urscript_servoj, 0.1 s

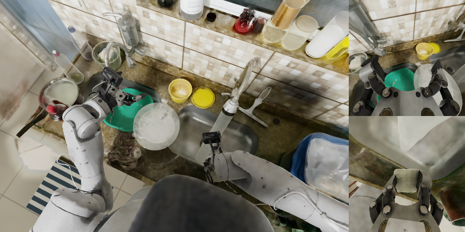R joints 17 -54 -17 -120 18 51 60, 320 -72 67, 11 10 -99, 52 -85 -3, 54. L joints 82 -84 -123 -127 51 -34 -63, 458 340 213, 93 -27 -26, -28 -96 -3, 121. Camera 175 41 872, 32 14 -94, 41 -91 0
servoj([0.3023, -0.9357, -0.3029, -2.0996, 0.3065, 0.8815, 1.0387]) # right
rq_move(141) # right
servoj([1.4337, -1.4694, -2.1426, -2.2240, 0.8891, -0.5925, -1.1022]) # left
rq_move(0) # left

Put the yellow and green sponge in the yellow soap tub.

servoj([0.2696, -0.9877, -0.2578, -2.0297, 0.3141, 0.8812, 0.9920]) # right
rq_move(228) # right
